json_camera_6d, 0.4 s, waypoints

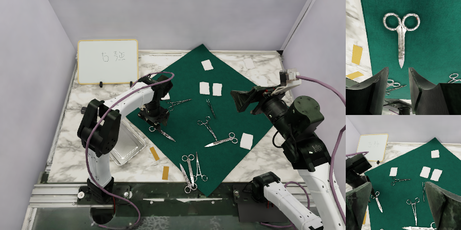R 230 -76 717, -41 -76 50, 88 -19 44, 88. L -52 49 982, -2 51 86, 59 -69 42, 35. Camera 946, 1 -49 -87
{"right": {"position": [0.230, -0.076, 0.717], "rotation": [0.244, -0.618, -0.748, 0.878, -0.186, 0.440], "gripper": 0.088}, "left": {"position": [-0.052, 0.049, 0.982], "rotation": [-0.804, -0.522, 0.285, 0.594, -0.685, 0.421], "gripper": 0.035}}

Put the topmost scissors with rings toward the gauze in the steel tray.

{"right": {"position": [0.230, -0.077, 0.717], "rotation": [0.244, -0.617, -0.748, 0.878, -0.186, 0.440], "gripper": 0.088}, "left": {"position": [-0.053, 0.074, 1.034], "rotation": [-0.800, -0.524, 0.292, 0.600, -0.684, 0.414], "gripper": 0.035}}
